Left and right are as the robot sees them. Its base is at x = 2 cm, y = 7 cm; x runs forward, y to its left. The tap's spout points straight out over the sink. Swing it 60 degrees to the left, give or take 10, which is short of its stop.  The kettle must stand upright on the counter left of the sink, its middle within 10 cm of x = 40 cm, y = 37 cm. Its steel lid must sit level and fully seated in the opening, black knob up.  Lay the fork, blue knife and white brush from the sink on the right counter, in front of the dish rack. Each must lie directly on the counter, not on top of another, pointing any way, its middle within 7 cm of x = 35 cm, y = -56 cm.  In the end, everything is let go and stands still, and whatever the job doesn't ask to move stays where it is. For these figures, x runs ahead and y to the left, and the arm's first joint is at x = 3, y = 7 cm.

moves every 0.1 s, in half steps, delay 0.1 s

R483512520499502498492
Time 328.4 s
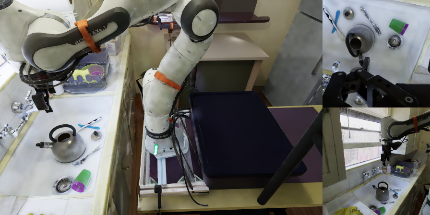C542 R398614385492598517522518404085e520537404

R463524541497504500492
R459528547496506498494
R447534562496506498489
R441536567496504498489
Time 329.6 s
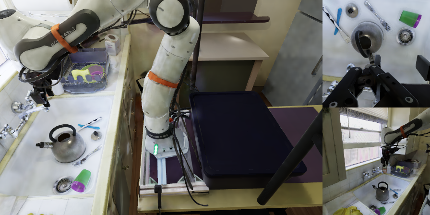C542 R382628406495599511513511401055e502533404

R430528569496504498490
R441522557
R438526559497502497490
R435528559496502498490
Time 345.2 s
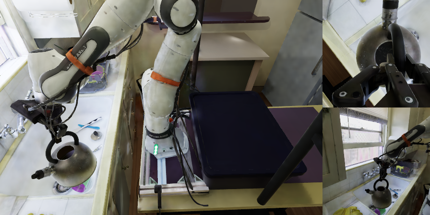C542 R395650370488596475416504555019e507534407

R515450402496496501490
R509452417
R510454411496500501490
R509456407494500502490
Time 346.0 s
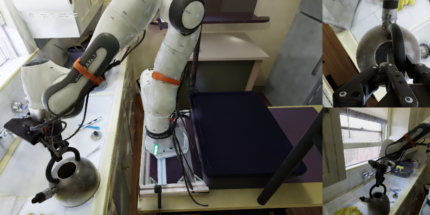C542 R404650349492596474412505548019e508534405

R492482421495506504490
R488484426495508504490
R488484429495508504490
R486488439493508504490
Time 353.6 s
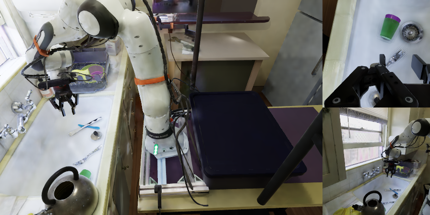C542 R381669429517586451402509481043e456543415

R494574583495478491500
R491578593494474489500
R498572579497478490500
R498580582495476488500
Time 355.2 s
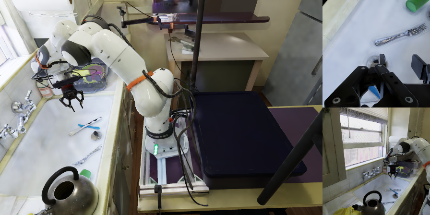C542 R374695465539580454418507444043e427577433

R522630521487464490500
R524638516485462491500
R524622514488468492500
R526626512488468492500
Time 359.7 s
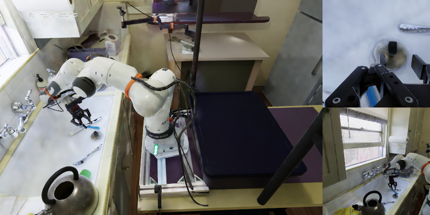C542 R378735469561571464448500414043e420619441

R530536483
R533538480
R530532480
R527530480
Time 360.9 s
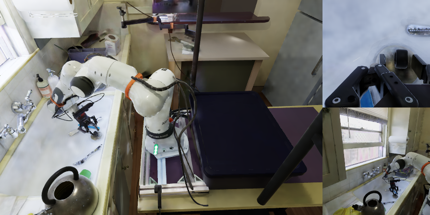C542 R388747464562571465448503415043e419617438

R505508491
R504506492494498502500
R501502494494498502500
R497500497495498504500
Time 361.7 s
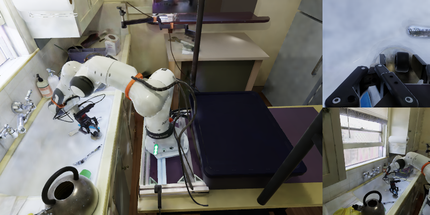C542 R389748463561571465449502414043e419617438

R497502497498502501460
R499502498498502501461
R499500498498502501470
R499500498498502501479
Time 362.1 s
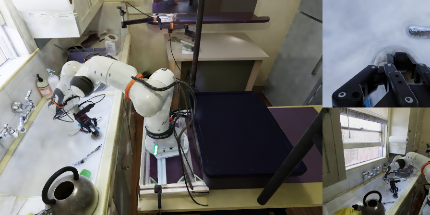C542 R389748463561571465449501414020e419617438

R499500498498502501483
R499500498500502500483
R499500498500502500483
hold
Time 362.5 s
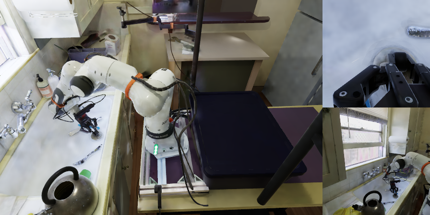C542 R389748463561571464449500414018e419616438

hold
R496472498
R492444499
R491410495
R491386489
R497364474499500496490
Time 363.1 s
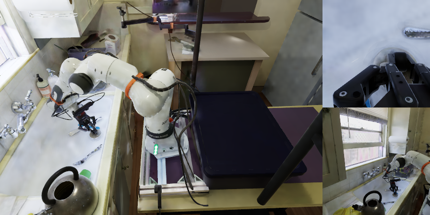C542 R387743464559572463448499415018e419611438

R502350462499498493490
R508342450500498490490
R512340443501498489490
R517338442503498487490
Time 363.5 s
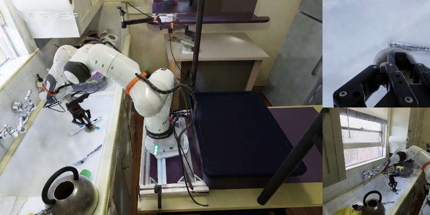C542 R384723459559571462448497415018e420596435

R518338443505498488490
R521340447505498488490
R520340449507498486490
R521348441507498486490
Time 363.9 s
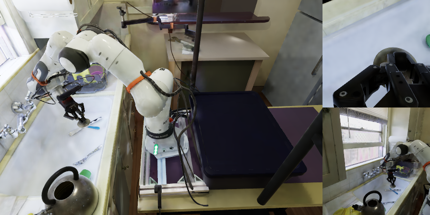C542 R383701449560569461448497415018e424580429

R521354431508496488490
R523374411508496488490
R521390394508496488490
R523420393510498490490
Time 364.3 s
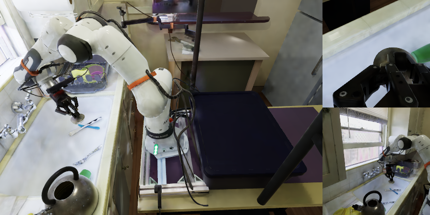C542 R383681437563567461449498414018e429567423

R522444398508498491490
R522460404506500492490
R516474435505502493490
R512482436506504495490
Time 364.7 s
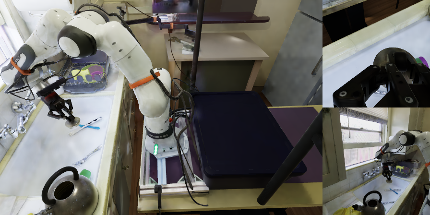C542 R385673421565566464451500413018e434560417

R508488431506506495490
R506490417505506496490
R502492433506504498490
R502492431507502499490
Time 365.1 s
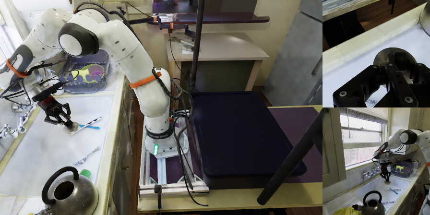C542 R387671410567565463451500413018e436557414

R501490426507504499490
R502490415507504499490
R500490435506504498490
R501490432506504498490
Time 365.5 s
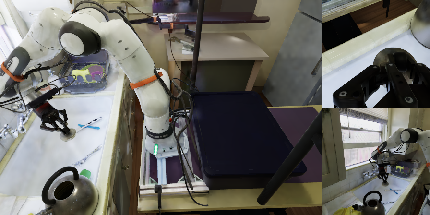C542 R388671399567565463451501413018e437556410

R500490428506504498490
R500492415507504499490
R499492433507504499490
R499492430507504499490
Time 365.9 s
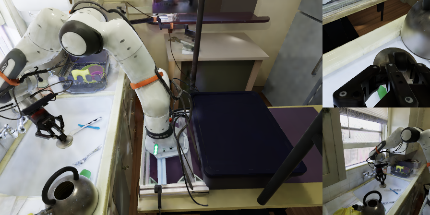C542 R389670387567564463451501413018e438555407

R498490426506504498490
R500490415506504498490
R498492434506504498490
R498494429507504499490
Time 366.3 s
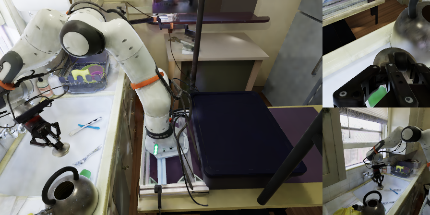C542 R389669375568564463451502413018e439554404

R498492426507504499490
R500492415504504499490
R498492432504504499490
R498492432506504498490
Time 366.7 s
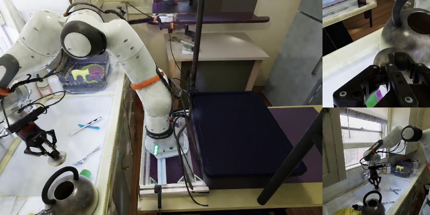C542 R390668364568564463451502413018e440554401

R496492436507504499490
R495492437507504499490
R493494441506504501490
R492494452504504499490
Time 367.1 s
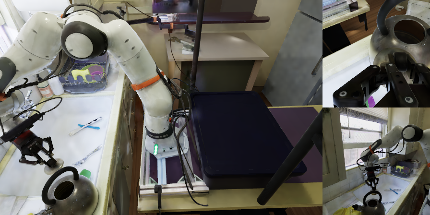C542 R391668354568564464451502413018e440554398

R489494462504504499490
R487494469504504499490
R487494472504504499490
R485496473504504499490
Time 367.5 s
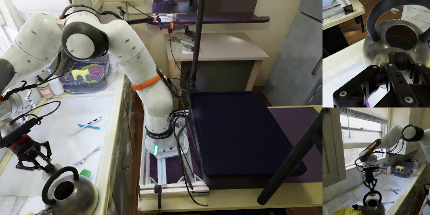C542 R392667348568564464451502413018e440554397

R485496473506504498490
R484496474506504498490
R484496474504504499490
R482498478
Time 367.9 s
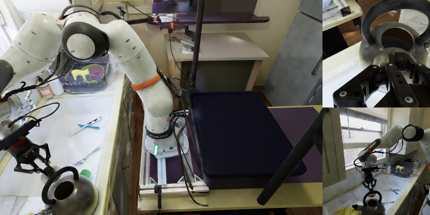C542 R392667346568564463451502413018e440553396

R483498486
R484498490504502499490
R482498491506502498490
R482498491506502498490
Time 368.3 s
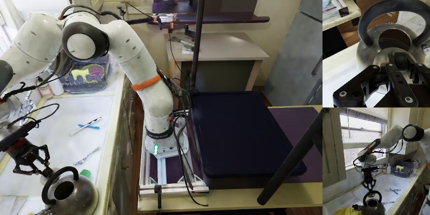C542 R393667344568564463451502413018e440554396

R484500493506502498490
R485500494
R490504498
R494504502
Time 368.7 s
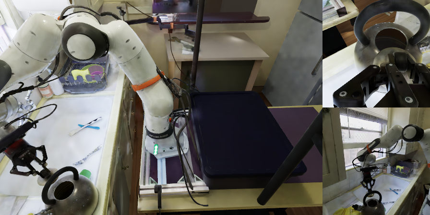C542 R391666343567565463450503414018e440554395

R499504506
R501500507
R504498507
R502496506
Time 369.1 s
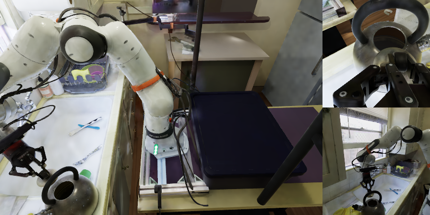C542 R390667343568564464450504414018e439555395

R502498506
R503498503
R503500503
R503498503
R503498503
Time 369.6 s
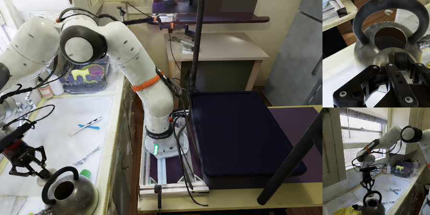C542 R390667343568563464450505414018e439555395

hold
hold
hold
hold
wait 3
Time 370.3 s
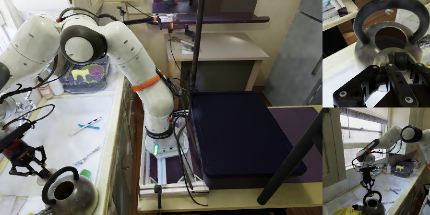C542 R390666343568564464450505413018e439555395

hold
R504502502
R504502502
R525500490
R546498475500500503490
R563496463
R564496455498500507490
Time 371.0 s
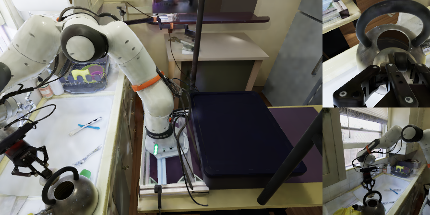C542 R394666343569563466451506413018e440554394

R552496457498502507490
R545498460498504507490
R536500465497506505490
R527502467497508505490
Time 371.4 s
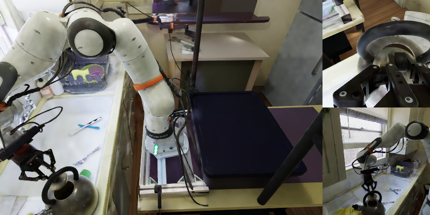C542 R402666339569565469454506411018e445550393

R523502468495508504490
R517502470495508504490
R511502473497508503490
R505508475497508503490
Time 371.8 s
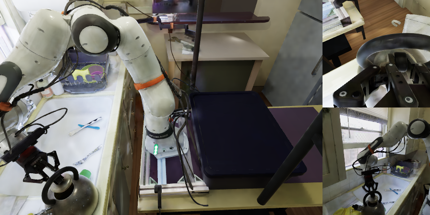C542 R406666337569565468454505411018e448548393

R501514476497508503490
R499518477497508503490
R498516476497508503490
R496512477495508504490
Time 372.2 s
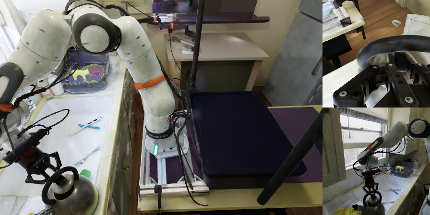C542 R408667337569566469454506411018e449548393

R495508475495508504490
R494506477494506502490
R494504477494506502490
R492504478494506502490
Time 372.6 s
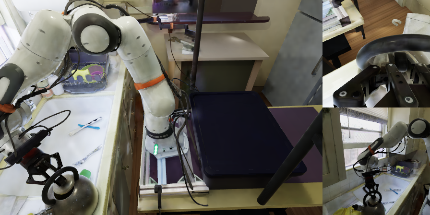C542 R408668336568566468453505412018e449548393

R493504482497506503490
R497504490
R497502497
hold
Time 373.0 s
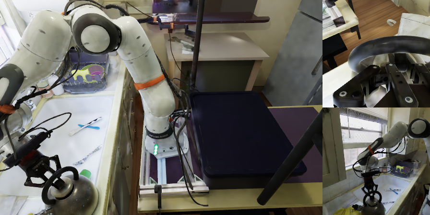C542 R407668334567566465451503413018e449548393

hold
hold
hold
hold
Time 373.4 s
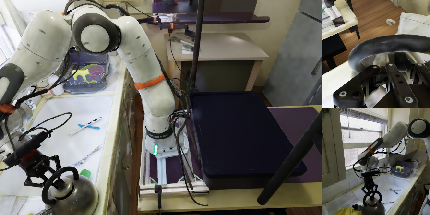C542 R407668334566566465451503413018e449548393

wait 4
R502504499
R500506497
R502512499
R500518500
R499520498
R499524498
R499526498
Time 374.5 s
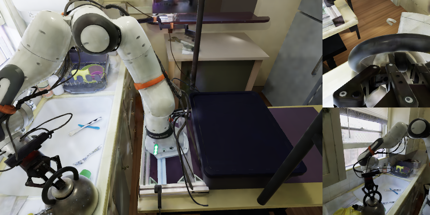C542 R407670334566566465450504413018e449548393

R499524498
R499520498
R499520498
R499520498
R499520498
R499520498
R499520498
R499520498
R499518498
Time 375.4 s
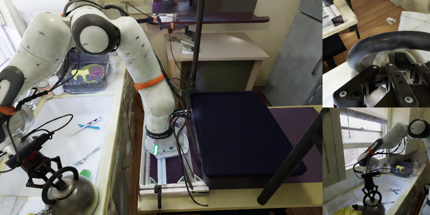C542 R407671334566566465450504413018e448548393

R498510501
R497496503
R495494504
R495494504
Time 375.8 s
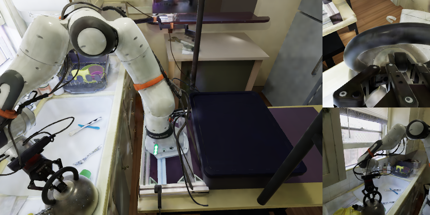C542 R408674333566566464450503413018e446549392

R495494504
R495494504
R497494503
R497494503
R497494503
R497494503
R497494503
R498494501
R500494503
R501496502
R501496502
hold
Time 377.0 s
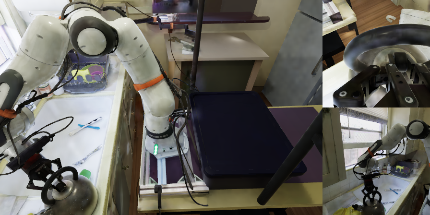C542 R407673333566566465451503413018e446549392

hold
R501498502500500500515
R501498502500500500515
R501496502500500500515
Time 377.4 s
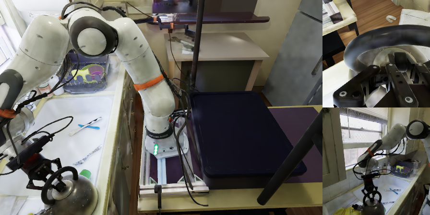C542 R407673333566566465451503413021e446549392

R504496502499500498507
R488484510
R470474520
R446462532
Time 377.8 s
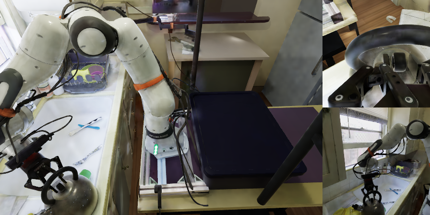C542 R406672334567566465451503413033e446549393

R430456537
R445468527
R440478528
R436486532503502497500
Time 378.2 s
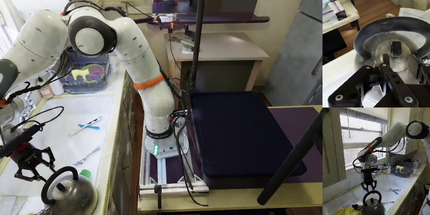C542 R398665340566566465451502413033e446550394

R428488536
R434508549509516498500
R444526562517530499500
R468546565523540499500
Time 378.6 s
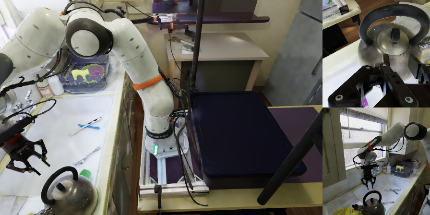C542 R389662347564568464448504414033e444551396

R485558564525546502500
R504566559527548504500
R517564556528550505500
R522558555526552507500
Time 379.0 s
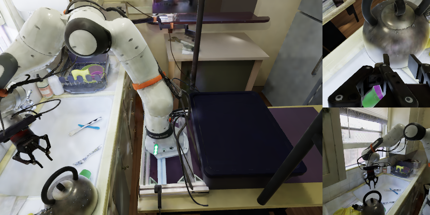C542 R385670358557573461433513427033e444550398

R525554555528554508500
R523552556526556510500
R525552555525556508500
R525552555525556508500
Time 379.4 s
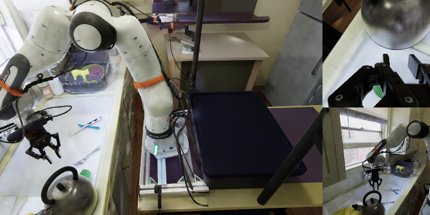C542 R386678368545580461418520446033e448547400

R523554556525556508500
R520556559525556508500
R518556560525556508500
R517558564525556508500
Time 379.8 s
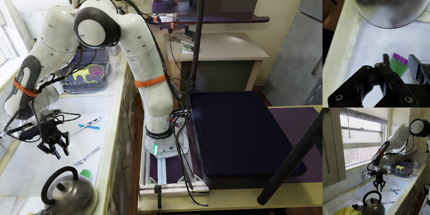C542 R388686378533587463407523470033e452545402

R515560565525556508500
R512562568525556508500
R511562569525554508500
R510548549519542505500
